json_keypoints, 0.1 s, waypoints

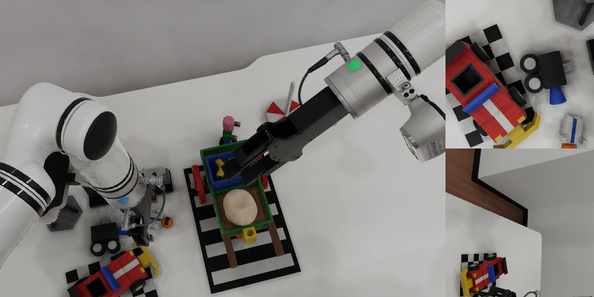R 327 -14 309, -19 84 -51, -10 50 86, 42. L 377 124 96, 3 -9 -100, 96 -29 5, 59. Camera 111 68 804, 45 -11 -89, -25 -97 0
{"right": {"points": [350.6, -114.2, 370.7, 330.7, -29.1, 282.7, 324.3, 2.0, 336.2]}, "left": {"points": [374.0, 135.1, 215.2, 414.6, 112.9, 97.7, 339.5, 135.5, 93.7]}}

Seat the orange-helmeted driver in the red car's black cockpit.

{"right": {"points": [350.0, -113.8, 370.4, 330.6, -28.3, 282.8, 324.7, 2.6, 336.2]}, "left": {"points": [380.5, 128.2, 217.2, 421.6, 101.8, 100.6, 346.8, 129.6, 95.3]}}
